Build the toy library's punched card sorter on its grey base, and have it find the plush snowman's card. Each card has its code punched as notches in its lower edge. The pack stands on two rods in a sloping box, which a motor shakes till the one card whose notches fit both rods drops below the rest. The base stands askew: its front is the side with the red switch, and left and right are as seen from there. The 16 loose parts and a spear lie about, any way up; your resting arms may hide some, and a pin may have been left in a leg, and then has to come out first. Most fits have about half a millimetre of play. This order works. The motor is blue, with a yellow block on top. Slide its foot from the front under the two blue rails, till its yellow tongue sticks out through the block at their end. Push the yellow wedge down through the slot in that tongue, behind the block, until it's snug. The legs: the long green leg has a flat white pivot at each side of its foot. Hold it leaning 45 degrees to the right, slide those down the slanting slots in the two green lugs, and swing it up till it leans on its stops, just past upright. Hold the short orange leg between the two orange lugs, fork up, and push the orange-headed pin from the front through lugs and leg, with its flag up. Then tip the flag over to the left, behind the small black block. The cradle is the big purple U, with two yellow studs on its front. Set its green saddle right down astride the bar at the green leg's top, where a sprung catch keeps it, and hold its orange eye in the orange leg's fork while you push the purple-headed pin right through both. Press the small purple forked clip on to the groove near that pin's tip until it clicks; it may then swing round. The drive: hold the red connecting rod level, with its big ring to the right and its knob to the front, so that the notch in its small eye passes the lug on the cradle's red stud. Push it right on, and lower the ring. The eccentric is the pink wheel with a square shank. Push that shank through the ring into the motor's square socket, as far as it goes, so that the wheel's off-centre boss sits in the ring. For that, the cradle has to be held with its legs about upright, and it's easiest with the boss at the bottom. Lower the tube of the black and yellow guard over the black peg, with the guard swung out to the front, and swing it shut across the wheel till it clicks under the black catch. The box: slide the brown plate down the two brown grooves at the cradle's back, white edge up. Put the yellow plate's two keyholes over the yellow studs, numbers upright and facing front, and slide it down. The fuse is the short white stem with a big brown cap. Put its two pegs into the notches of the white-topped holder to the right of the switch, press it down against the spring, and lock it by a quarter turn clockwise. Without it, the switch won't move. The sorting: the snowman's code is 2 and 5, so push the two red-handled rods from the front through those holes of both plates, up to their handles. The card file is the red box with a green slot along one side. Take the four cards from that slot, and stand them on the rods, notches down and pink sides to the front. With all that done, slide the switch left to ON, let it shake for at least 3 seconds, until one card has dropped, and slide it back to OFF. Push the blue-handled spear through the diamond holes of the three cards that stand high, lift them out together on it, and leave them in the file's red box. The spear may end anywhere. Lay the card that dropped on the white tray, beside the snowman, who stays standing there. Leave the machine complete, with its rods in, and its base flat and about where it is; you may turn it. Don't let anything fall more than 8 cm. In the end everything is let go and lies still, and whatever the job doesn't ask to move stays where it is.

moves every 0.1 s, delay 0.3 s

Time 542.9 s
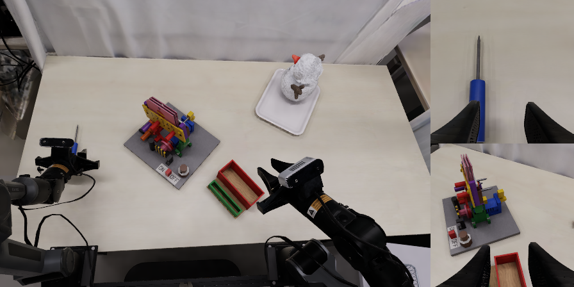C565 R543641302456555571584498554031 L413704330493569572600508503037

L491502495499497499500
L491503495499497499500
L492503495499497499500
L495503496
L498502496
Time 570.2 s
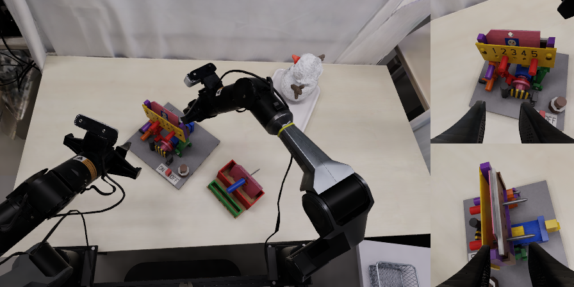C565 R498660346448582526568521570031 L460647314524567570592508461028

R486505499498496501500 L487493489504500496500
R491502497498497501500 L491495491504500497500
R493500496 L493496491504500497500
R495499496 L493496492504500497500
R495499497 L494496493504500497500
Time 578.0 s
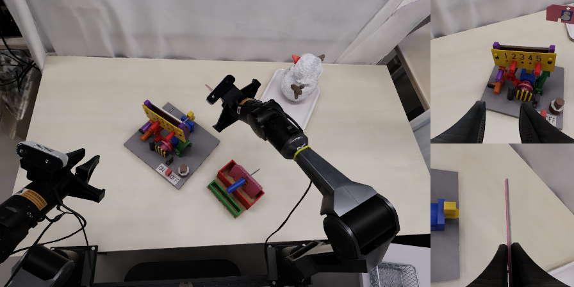C565 R526663357478572566560457567003 L448641303530554579593502463028

R530509501508498493498
R530509501507497493498
R533510501507498493498
R539514500507497492498
R529511500505498494498
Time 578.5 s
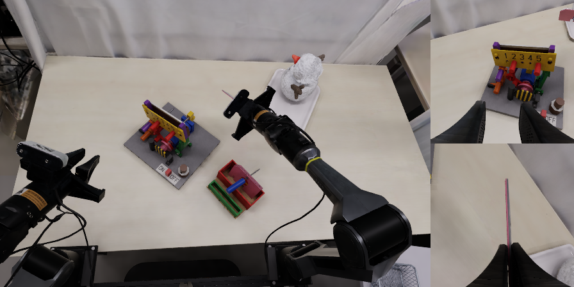C565 R540669357483566573552443564003 L448641303530554579593502463028

R528511501505497495498
R531512502505497495498
R537516501505497494498
R528514501503497496498
R528517502502497497498
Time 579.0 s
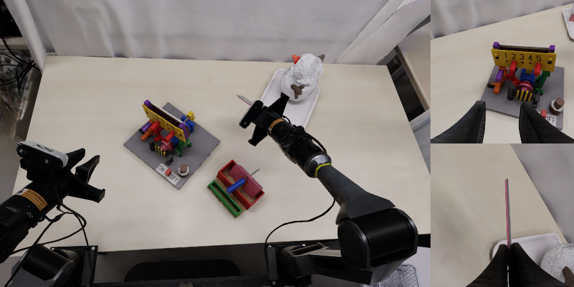C565 R553674358486562577545435561003 L448641303530554579593502463028

R530521503501496498498
R535524503501496498498
R526519502501497499498
R525520504501496500498
R528522508502494501498
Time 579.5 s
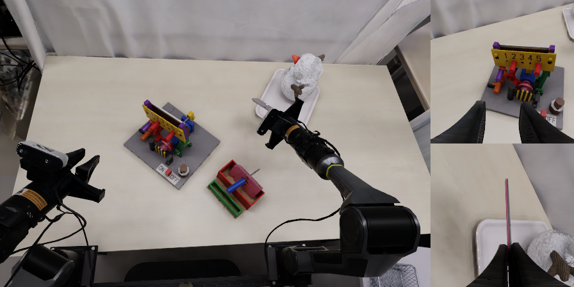C565 R567680359486560579538430560003 L448641303530554579593502463028

R533525509502493501498
R524517509503494501498
R520513512504492502498
R517511514505492502498
R517511514505491503498
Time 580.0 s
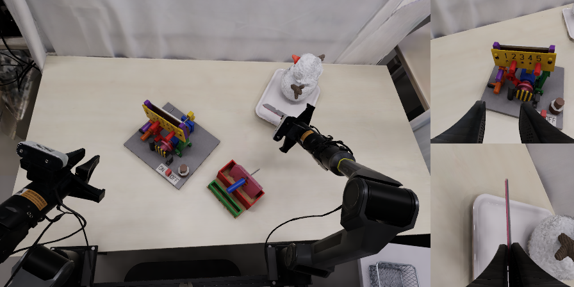C565 R578690361480559578535430562003 L448641303530554579593502463028

R514510511504492502498
R512508510504494502498
R508505507503496502498
R507504507503496501498
R506504507503496501498
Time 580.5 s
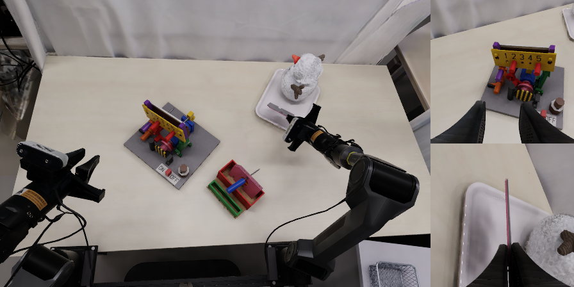C565 R584694366469553579531428561003 L448641303530554579593502463028

R507504508503496501498
R507505507503496501498
R507505507503496502498
R505503506502497501498
R503501504
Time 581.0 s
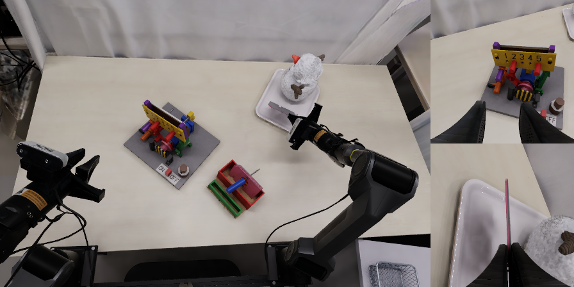C565 R586696368464550579529426561002 L448641303530554579593502463028

R503500502
R502500502
R503500502
R503500502
R502501501
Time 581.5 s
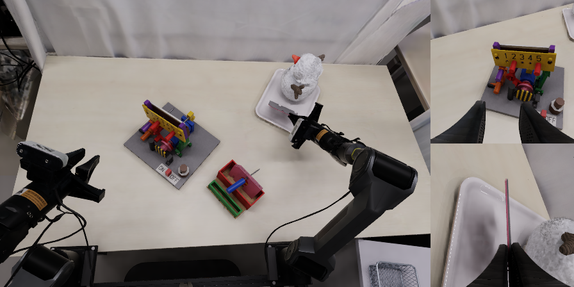C565 R586697369462549578528425560002 L448641303530554579593502463028

hold
hold
hold
hold
R504504506
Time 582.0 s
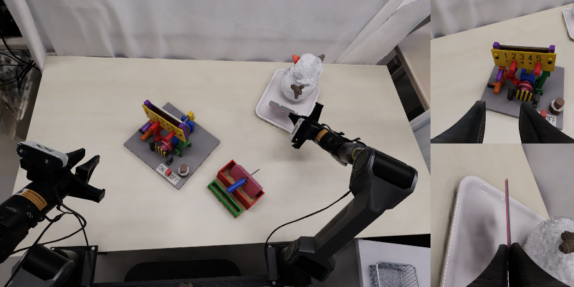C565 R587697370461549578528425560002 L448641303530554579593502463028

R507508512
R506507510
R505507509
R505507509
R505507509
R504506507500500500498
R503506506
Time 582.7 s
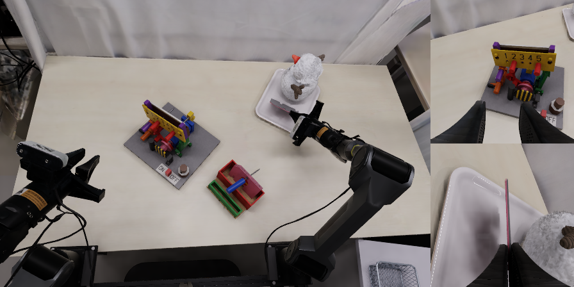C565 R589700374462548579529425560002 L448641303530554579593502463028

R503506505
R503505505
R502505504
R502506503
R501504502
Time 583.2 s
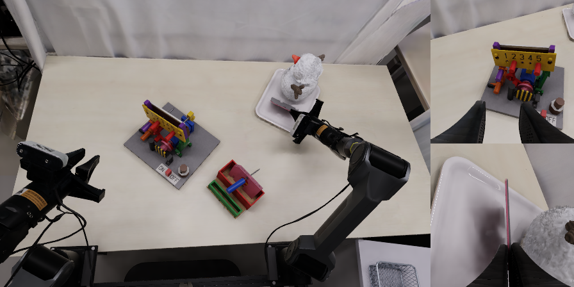C565 R590703377461548579529425560002 L448641303530554579593502463028

R501502501
hold
hold
hold
R500500500501500500526
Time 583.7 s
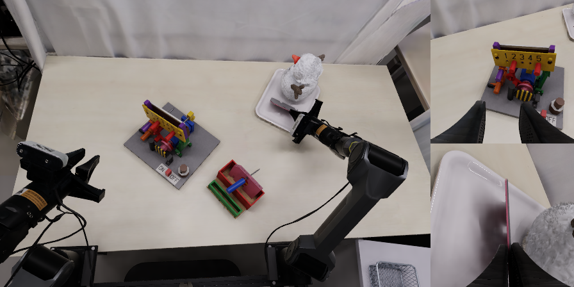C565 R591704377461548579529425560002 L448641303530554579593502463028

R500500500501500500526
R501500500500500500517
hold
hold
hold
hold
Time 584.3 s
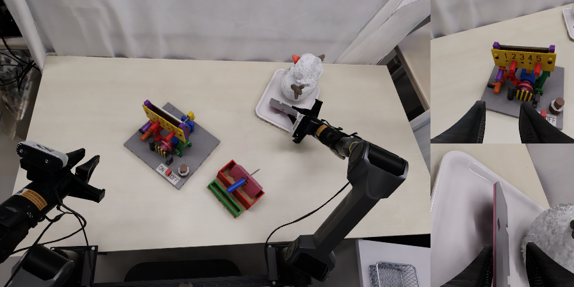C565 R591704378461548579528425560027 L448641303530554579593502463028

hold
hold
hold
hold
R502498494
R505495488
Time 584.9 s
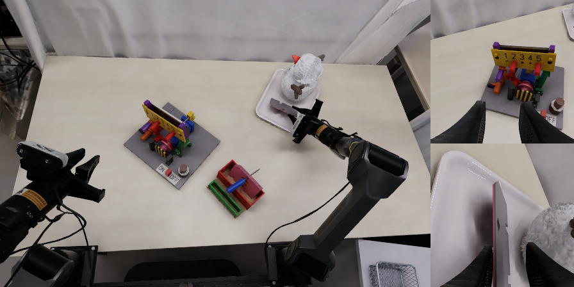C565 R591704378461548579529425560027 L448641303530554579593502463028

R507492482
R506488479
R506481474500498500525
R506475470500498500525
R506467467499498501512
R506462466
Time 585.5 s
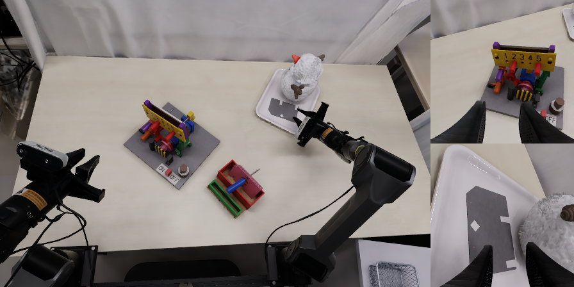C565 R595701372463548579530425559039 L448641303530554579593502463028

R503464469
R501470473
R498483482
R496493489
R495499493
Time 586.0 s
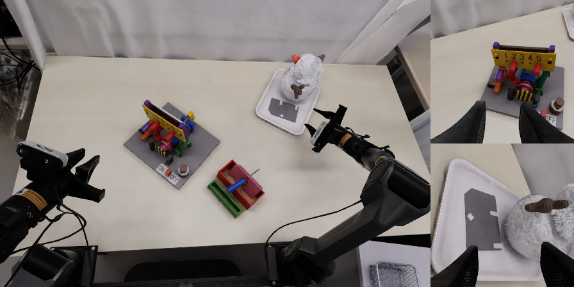C565 R600686361462548579530425559051 L448641303530554579593502463028

R495501495
R495500495
R496500497
R497499498
hold
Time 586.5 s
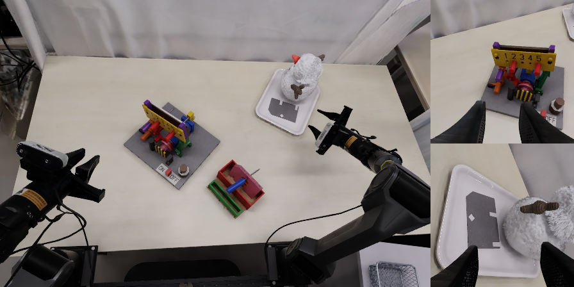C565 R600684359461548579530426560051 L448641303530554579593502463028

hold
hold
hold
hold
hold
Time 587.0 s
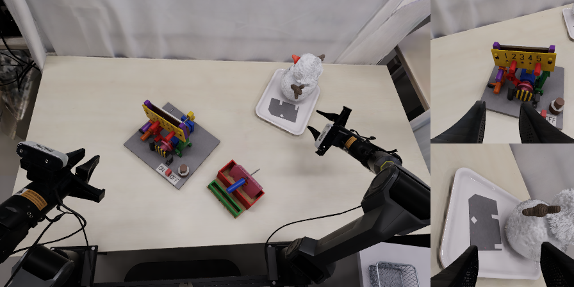C565 R599684358461548578529426560051 L448641303530554579593502463028

hold
hold
hold
hold
hold
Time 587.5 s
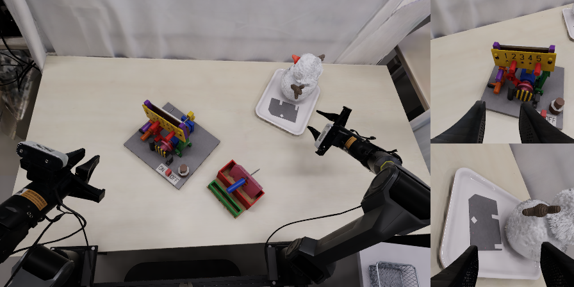C565 R599684358461548578529426560051 L448641303530554579593503463028

hold
hold
hold
hold
hold
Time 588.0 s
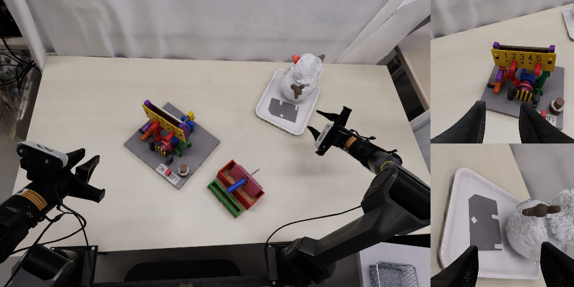C565 R599684358461548578529426560051 L448641303530554579593503463028

done
